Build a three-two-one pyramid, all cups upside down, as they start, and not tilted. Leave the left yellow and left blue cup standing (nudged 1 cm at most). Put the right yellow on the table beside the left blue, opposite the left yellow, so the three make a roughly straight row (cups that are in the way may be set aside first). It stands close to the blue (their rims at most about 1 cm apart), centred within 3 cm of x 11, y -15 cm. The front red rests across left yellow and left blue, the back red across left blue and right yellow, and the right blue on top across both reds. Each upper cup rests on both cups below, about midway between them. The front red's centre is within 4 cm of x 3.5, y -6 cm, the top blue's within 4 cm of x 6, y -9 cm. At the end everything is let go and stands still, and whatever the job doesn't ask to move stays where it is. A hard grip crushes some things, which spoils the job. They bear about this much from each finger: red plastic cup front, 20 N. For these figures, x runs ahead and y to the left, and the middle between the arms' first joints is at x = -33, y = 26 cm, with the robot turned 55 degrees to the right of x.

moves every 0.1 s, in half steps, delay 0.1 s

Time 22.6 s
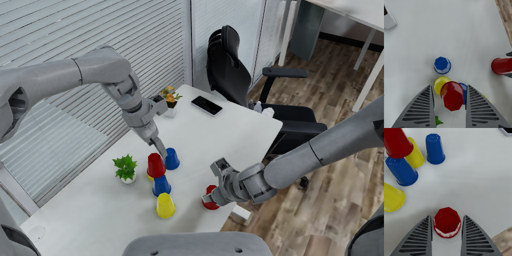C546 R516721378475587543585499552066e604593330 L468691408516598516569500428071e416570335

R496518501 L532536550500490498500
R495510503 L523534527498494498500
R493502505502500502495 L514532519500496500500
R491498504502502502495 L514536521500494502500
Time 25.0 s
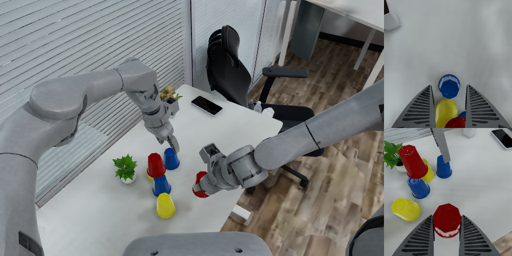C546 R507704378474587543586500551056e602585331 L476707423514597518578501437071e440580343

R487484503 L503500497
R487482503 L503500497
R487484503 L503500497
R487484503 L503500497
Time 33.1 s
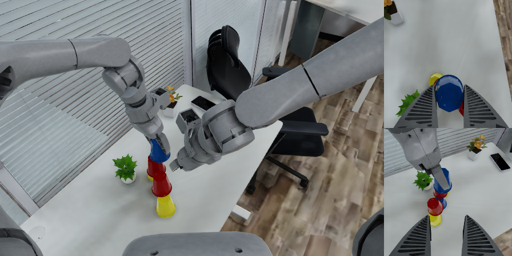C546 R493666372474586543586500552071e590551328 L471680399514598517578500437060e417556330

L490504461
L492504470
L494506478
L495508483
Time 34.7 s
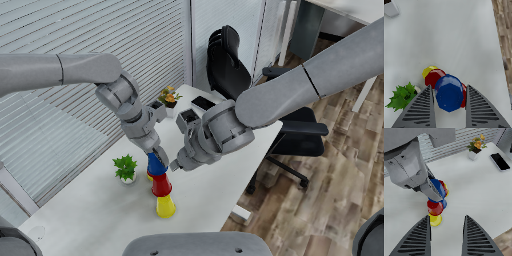C546 R493666371474586543586500552071e590551328 L470685390515597517578499438071e410557327

L496484501
L496466501
L484438486
L475418474
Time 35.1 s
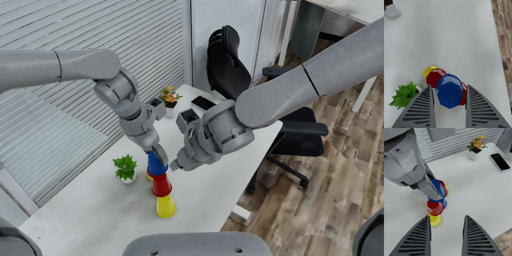C546 R493666371474586543586500552071e590551328 L469681390514597517578499437071e409555325

L467410464
L463410462
L469432471
L477452481
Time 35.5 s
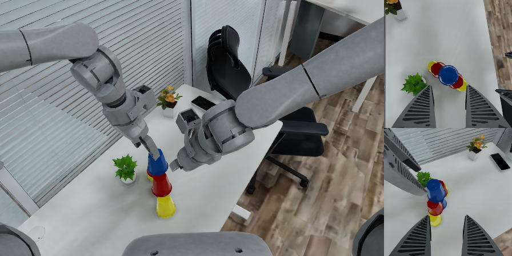C546 R493666371474586543586500552071e590551328 L463663383515597517578499437071e403547316

L486476489
L493492494
L497500495
L497502495
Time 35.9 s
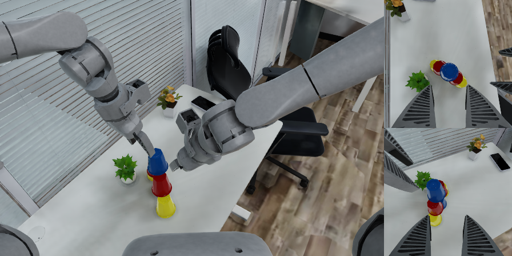C546 R493666371474586543586500552071e590551328 L461660381515597518578500437071e402545313

hold
hold
hold
hold
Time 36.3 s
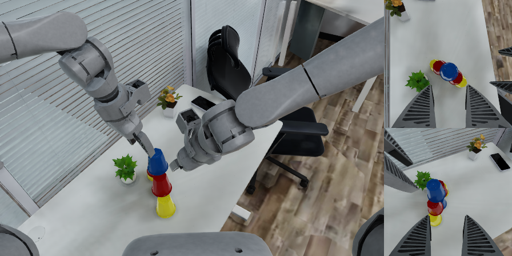C546 R493666371474586543586500552071e590551328 L461660381515597518578499437071e401545313

hold
hold
hold
hold
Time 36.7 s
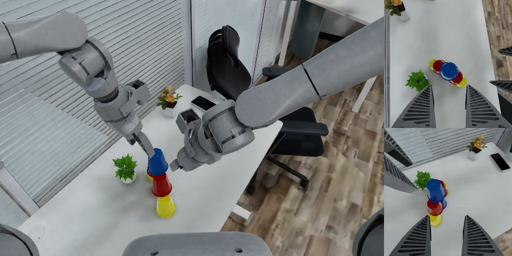C546 R493666371474586543586500552071e590551328 L461660381515597517578499437071e401545313

hold
hold
hold
hold
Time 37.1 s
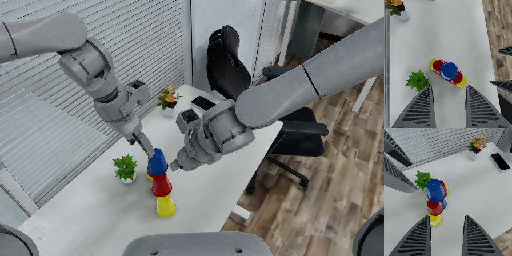C546 R493666371474586543586500552071e590551328 L461660381515597517578499437071e401545313

done
